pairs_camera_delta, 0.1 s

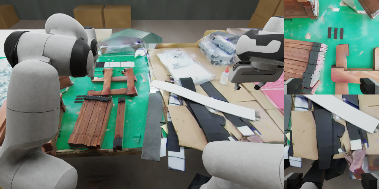R 458 -31 716, -3 78 63, 100 -2 7, 78. L -309 -132 1035, -8 76 64, -13 -65 75, 78. Camera 800, 1 -76 -65

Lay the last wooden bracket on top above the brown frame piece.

L: position x=+4 y=-2 z=-4 rotation rx=+0.9 ry=+2.3 rz=-2.7
